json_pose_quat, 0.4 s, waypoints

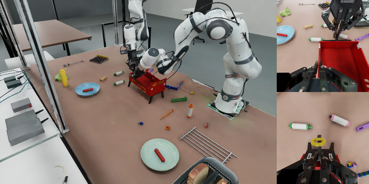R 300 -169 142, 2 19 -98, -100 5 -1, 10. L 380 -51 137, -3 -60 -80, -100 5 0, 5. Camera 1126 908 806, -53 -65 -55, -78 63 0
{"right": {"position": [0.300, -0.169, 0.142], "rotation": [0.075, -0.688, 0.719, 0.063], "gripper": 0.010}, "left": {"position": [0.380, -0.051, 0.137], "rotation": [0.230, 0.653, -0.688, 0.218], "gripper": 0.005}}

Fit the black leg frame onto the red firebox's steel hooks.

{"right": {"position": [0.302, -0.165, 0.143], "rotation": [0.074, -0.687, 0.720, 0.066], "gripper": 0.000}, "left": {"rotation": [0.230, 0.654, -0.687, 0.218], "gripper": 0.000}}
